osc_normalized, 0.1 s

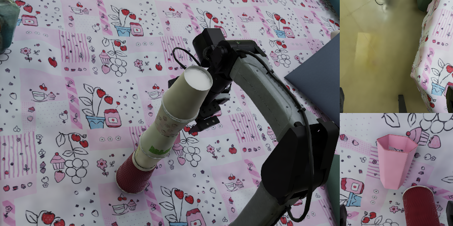R 341 -289 161, 7 10 -99, -100 -5 -8, 97. L 269 277 322, 46 1 -89, 3 -100 0, 98. Camera 76 199 846, 32 -53 -79, -50 -80 33

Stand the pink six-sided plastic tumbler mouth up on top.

[0.004, 0.004, -0.032, 0.005, 0.013, -0.017, -0.99, 0.000, 0.000, 0.000, 0.000, 0.000, 0.000, -1.00]
